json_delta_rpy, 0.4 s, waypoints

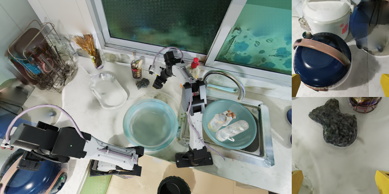R 500 -72 76, 19 52 -83, 93 -36 -1, 83. L 41 420 395, 17 79 -60, 98 -21 0, 94. Camera -120 31 972, 49 -3 -87, -8 -100 -1

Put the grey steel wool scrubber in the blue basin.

{"right": {"position": {"x": 25.1, "y": 67.0, "z": -63.9}, "rotation": {"roll": 5.4, "pitch": -1.6, "yaw": 6.1}, "grip": 0.90}, "left": {"position": {"x": -0.1, "y": 0.1, "z": -0.1}}}
